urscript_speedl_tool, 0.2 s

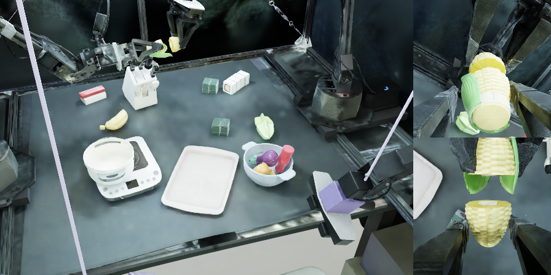R -70 488 997, -23 95 -21, -40 10 91, 32. L -123 497 980, 93 -12 36, 23 -59 -78, 40. Camera 744, 0 62 78, 100 0 0

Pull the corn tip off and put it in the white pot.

speedl(in_tool([0.041, -0.134, -0.011, 0.09, 0.06, -0.97]), a=5) # right
rq_move(255) # right
speedl(in_tool([0.000, 0.000, 0.000, 0.00, 0.00, 0.00]), a=5) # left
rq_move(255) # left
